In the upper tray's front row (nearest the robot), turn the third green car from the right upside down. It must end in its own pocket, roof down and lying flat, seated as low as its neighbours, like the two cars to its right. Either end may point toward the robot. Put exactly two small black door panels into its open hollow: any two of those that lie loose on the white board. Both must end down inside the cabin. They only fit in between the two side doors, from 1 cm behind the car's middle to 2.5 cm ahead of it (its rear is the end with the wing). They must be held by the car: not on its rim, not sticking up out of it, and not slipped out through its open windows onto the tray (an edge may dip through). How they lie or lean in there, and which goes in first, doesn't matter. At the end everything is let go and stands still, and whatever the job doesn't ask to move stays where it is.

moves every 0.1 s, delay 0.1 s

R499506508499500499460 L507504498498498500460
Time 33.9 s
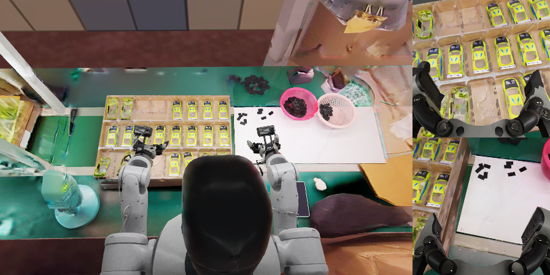C567 R569767364483556581598501520121e582765241 L445761359506556583599505489121e440760236

R497512517497500499460 L514509495496496499460
R494521532494500497460 L530516491494494498460
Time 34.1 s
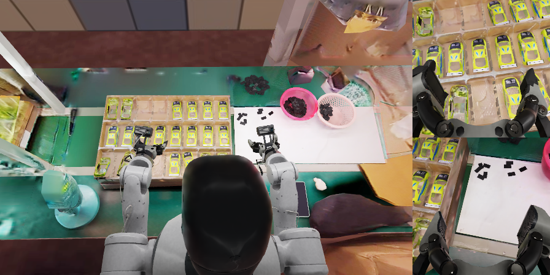C567 R569769366483557580598501520099e582765244 L446763358504558581600505492100e442761235

R493527544493500496461 L539521488492492498471
R490534554491499496473 L553529484489491498483
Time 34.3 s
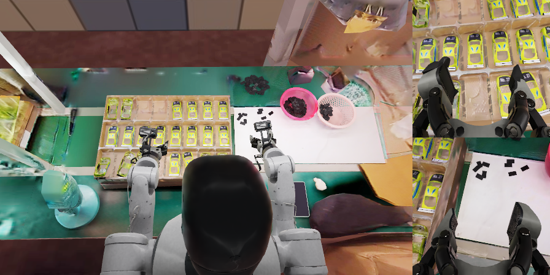C567 R568774372485562577598499520070e582765251 L452766356499561579600504498074e446761235

R489538559490500496487 L558533482487489497493
R489539554491500495500 L558534482487490497500
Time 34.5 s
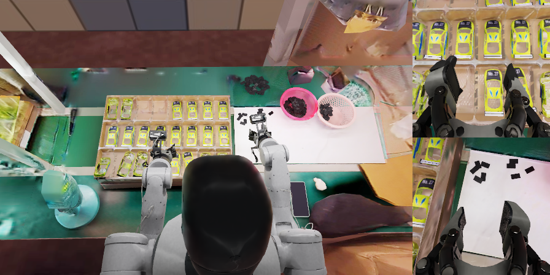C567 R566782383487567573598498520051e580763262 L461772353493568573600503507063e453761235

R492522531496500497500e492490532 L535519490493495498500e516499504
R493525527495500497500 L531519492493495498500
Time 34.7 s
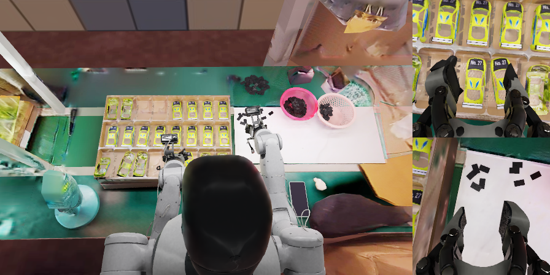C567 R565789392489571569598496520051e578761272 L471778350490574567599501513062e460761236

R496518519497500498500e494491521 L517513495495496500500e504500507
R494524518496500497500 L522519495494497498500
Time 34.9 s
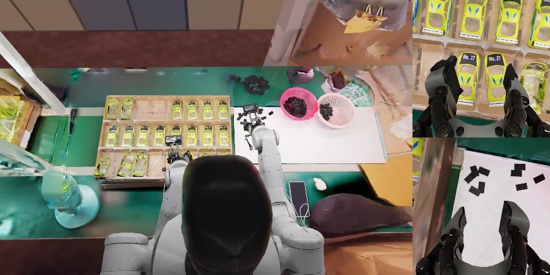C567 R564794397491573567598494520050e577759277 L475782348488576563599501517062e462761237

R496516511498500497500e495493514 L509513498496497499500e498501507
R494526514496500497500 L515520495494497499500
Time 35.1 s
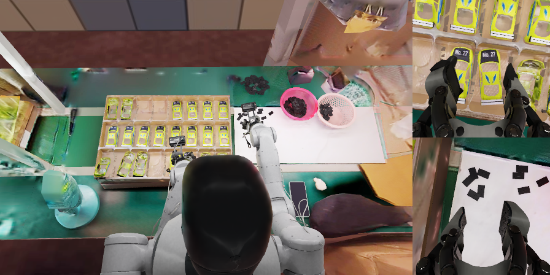C567 R563798400492575566598493520050e575757280 L478785348487579560598501519062e462760238

R495523516497500497500 L511518497495497500500
R496515508498500498500e495492513 L509512497496499500500e501500506
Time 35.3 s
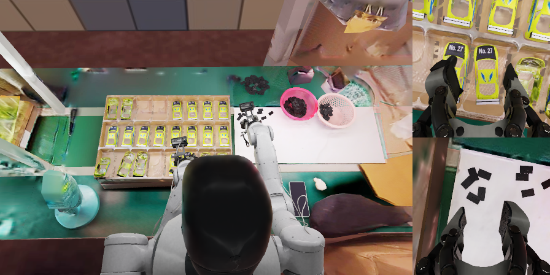C567 R562803403494576564598491520050e574755283 L480789347486581557598501522062e463760239

R497508507499500498500 L505508499497499499500
R498506504 L503506500
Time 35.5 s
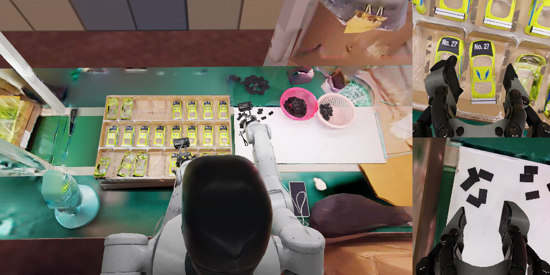C567 R562805404495577564598490520050e573754286 L482791346486582555597501523062e463760240

R498502502 L501503500
R499499501
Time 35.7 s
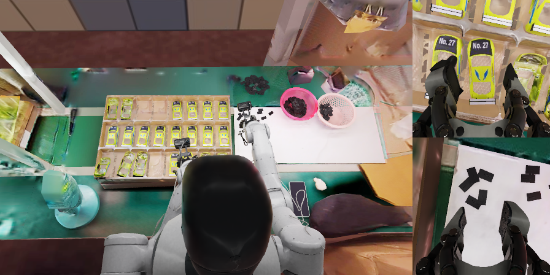C567 R562806405496578563597489520050e573753287 L482792346486583554597501523062e463760241

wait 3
R502506507499500498500 L501506500498499500500
R505512513497500496500 L501512499495499499500
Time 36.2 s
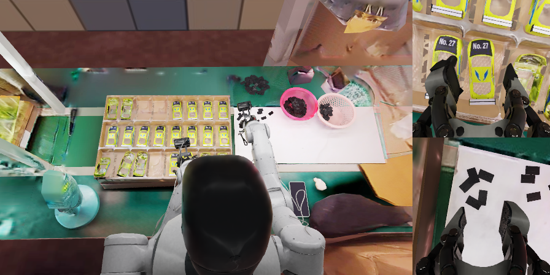C567 R562807405496578563597489520050e573752288 L483792346486583553597501523062e463760241

R505516514497500496500 L500516499494499499500
R504517514498501497500 L499517500495499499500
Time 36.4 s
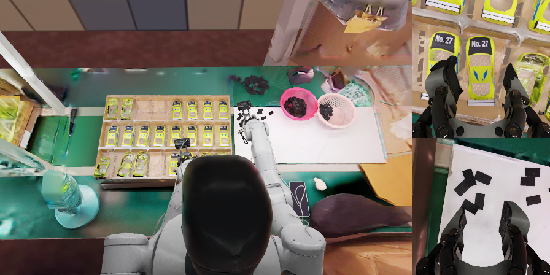C567 R563810408498579561597486520050e572749292 L483795346487586550597501524062e464760242

R502515508 L500518500497499499500
R500511503 L499517501
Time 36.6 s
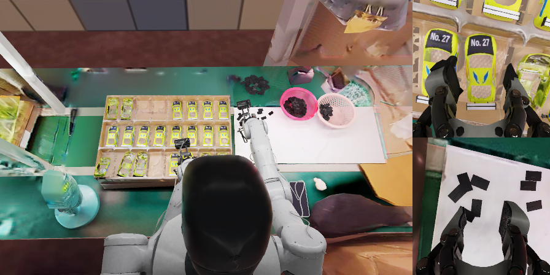C567 R564813410500580561597485520050e571746296 L483798346487587547597501524062e464760243

R500507501 L499516499
R500507499 L499515498
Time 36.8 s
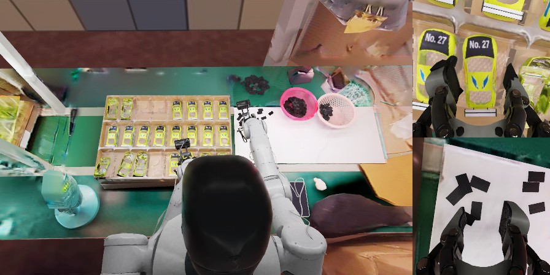C567 R564815411500580560597485519050e570744297 L483801347487587547597501525062e464760243

R500504500 L499509498
R500503499 L499504498e495501502
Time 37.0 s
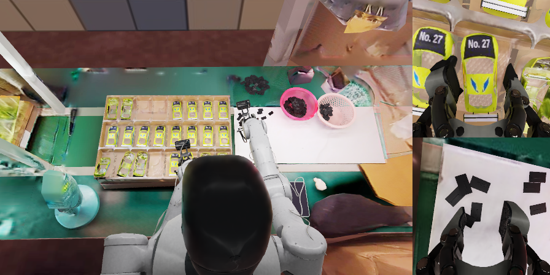C567 R564815412500579561597485519050e570744298 L483804346487587547597501525062e464760243

R502503491 L499502499499500501460e494501503
R505503484 L499501500500501501460
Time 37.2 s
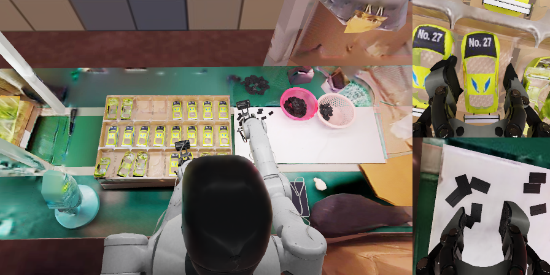C567 R564815411500580561597485519050e570744297 L483804346487588546597501525058e464760243

R508503479 L499500501500500500460
R509503478 L499500500500500500460
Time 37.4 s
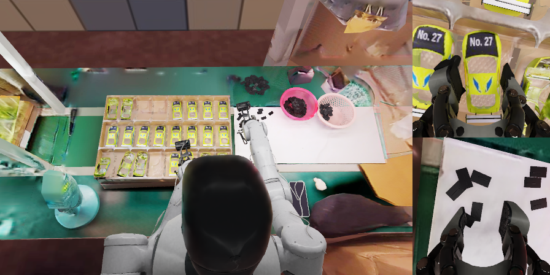C567 R564815408500580561597484520050e571748294 L483804346487588546597501525053e463760243

R509504477 L500500499500500500460
R510504477
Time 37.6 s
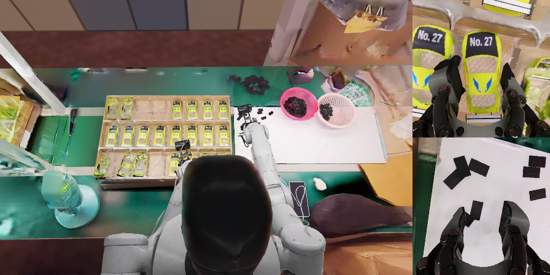C567 R566815404500579561597484520050e573752289 L483804346487588546597501525053e463760243

R510504477
R510504476
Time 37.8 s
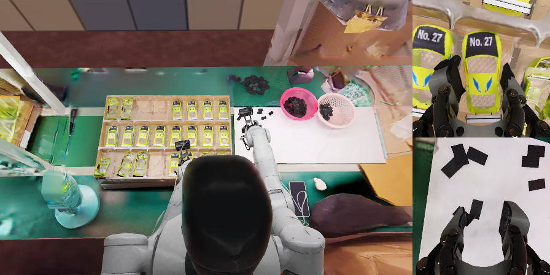C567 R567815400500579561597484520050e575755285 L483804346487588546597501525053e463760243

R508504479 Le494501503
R507504482 Le494501503
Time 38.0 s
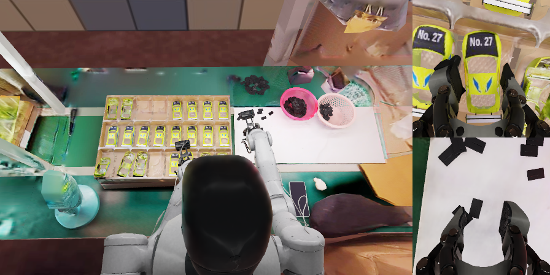C567 R569815397500579561597484520050e576757280 L483804346487588546597501525053e463760243

R505493488499500501517 L500491501502500501490
R503483492500500501517 L500483501504500501490
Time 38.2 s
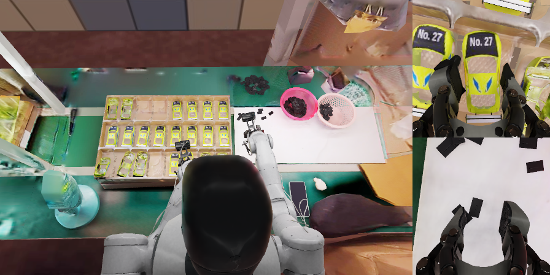C567 R569815394500580560597485520053e577758278 L483804346487587547597501525053e462761243

R503466490507499506511 L502469501508500501490
R503457484512499511500 L502460501511501501490
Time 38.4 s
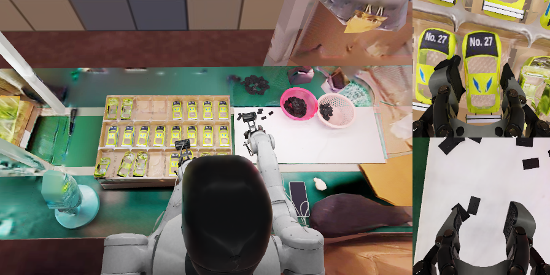C567 R569810392498579562597487520066e579760275 L483799346486585550597501525053e461761243

R503452470519501514500 L511460505518504494490
R497448461526503517500 L518465508524506488490
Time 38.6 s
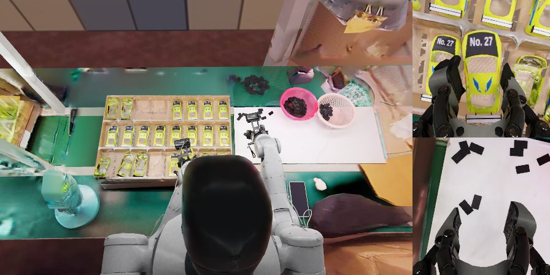C567 R569800389491571570598493520067e581762266 L484791348488580559597498523053e460761240

R487460448531506516500 L522473507525507484490
R480472442533509515500 L525476509525509482490
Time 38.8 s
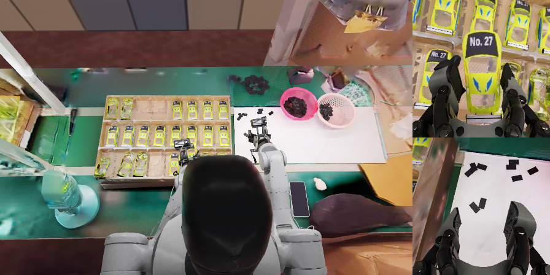C567 R568789382485552584599501516067e581765251 L488783350498568573597484517053e458761234

R473482437533510515500 L525479510523509479490
R473484441531510514500 L524480512521508477490
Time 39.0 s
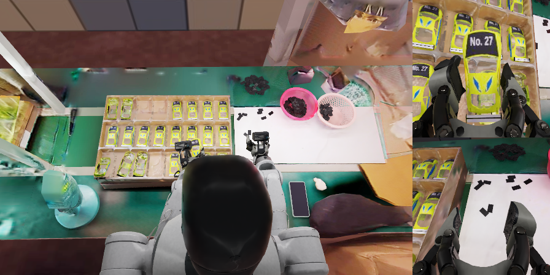C567 R564782371487526596599508511067e577764233 L494777353513552585595468505053e455760228

R481493460518506509500 L511492506510504486490
R479494464516504514500 L512493508507505484490
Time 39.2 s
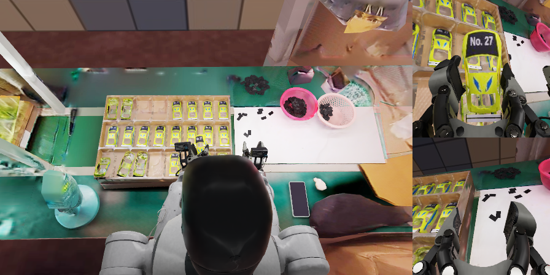C567 R560778361492505600599515507067e571761221 L499773355524537590589455495053e455760225

R476478462525505522500 L523481515512509476490
R468485469517500532500 L524482520509510471490
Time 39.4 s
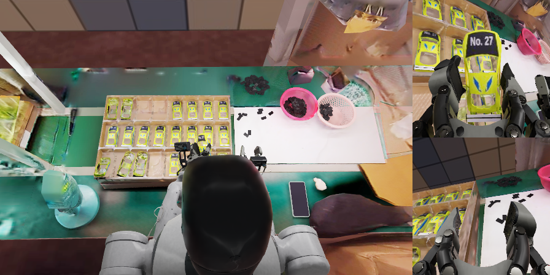C567 R556774354496488599597525507067e567760217 L503770357534526590581443486053e455760225

R469488484508493537500 L524483522504511470490
R474485498502489537500 L522484524500511470490
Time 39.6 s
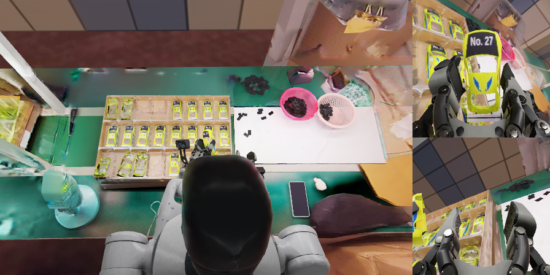C567 R549772349498477597587547513067e563758215 L509766361546512588565428476053e457760229

R476488505498486537500 L522486524497512470490
R478485509498485536500 L521487523495513470490
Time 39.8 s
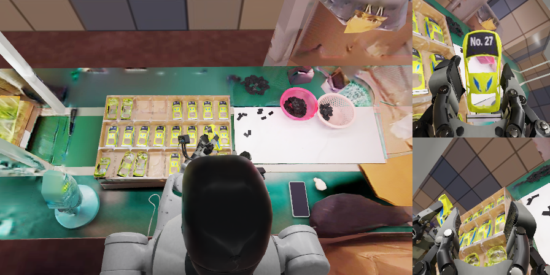C567 R543770349495476597570569520067e560758215 L514763365555501583545415471053e459761235

R479484510498485536500e504505509 L521486523495513471490
R482485509499487531500e508506510 L518488521496511476490e501497538
